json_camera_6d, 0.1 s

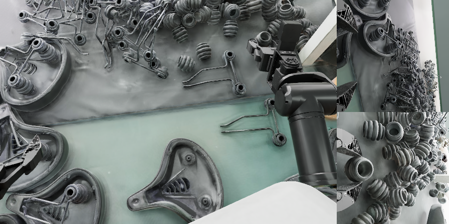R 300 -227 979, 2 -57 82, 100 5 1, 50. L -333 43 676, 8 -60 80, 99 11 -2, 92. Camera 908, 0 -32 -95
{"right": {"position": [0.300, -0.227, 0.979], "rotation": [0.049, -0.817, -0.574, 0.999, 0.052, 0.012], "gripper": 0.050}, "left": {"position": [-0.333, 0.043, 0.676], "rotation": [0.074, -0.794, -0.603, 0.994, 0.107, -0.019], "gripper": 0.092}}

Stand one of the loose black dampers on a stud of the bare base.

{"right": {"position": [0.285, -0.199, 0.934], "rotation": [0.025, -0.815, -0.580, 1.000, 0.009, 0.030], "gripper": 0.008}, "left": {"position": [-0.333, 0.043, 0.676], "rotation": [0.074, -0.794, -0.603, 0.994, 0.107, -0.019], "gripper": 0.092}}
